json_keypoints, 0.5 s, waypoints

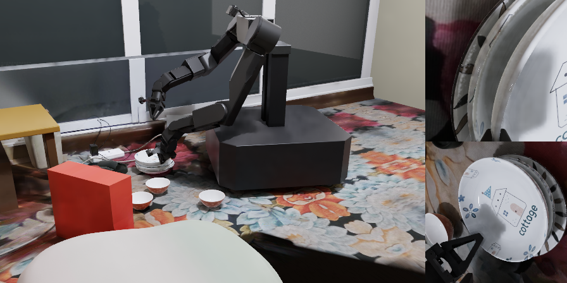R 582 -207 240, 26 53 -80, -34 -73 -59, 27. L 549 1 72, 24 -39 -89, 41 -79 46, 4. Base. Camera 576 1968 890, -13 -93 -34, -99 14 0
{"right": {"points": [551.1, -271.0, 336.5, 590.4, -189.6, 254.1, 574.2, -224.1, 225.9]}, "left": {"points": [520.6, 47.9, 178.8, 554.3, -8.6, 77.8, 544.5, 10.1, 66.8]}, "base": [0.0, 0.0, 0.000]}

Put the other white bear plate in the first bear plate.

{"right": {"points": [551.2, -271.0, 336.5, 590.6, -189.2, 254.4, 574.0, -224.5, 225.6]}, "left": {"points": [518.5, 44.2, 169.9, 552.5, -11.7, 68.9, 544.5, 4.0, 59.5]}}
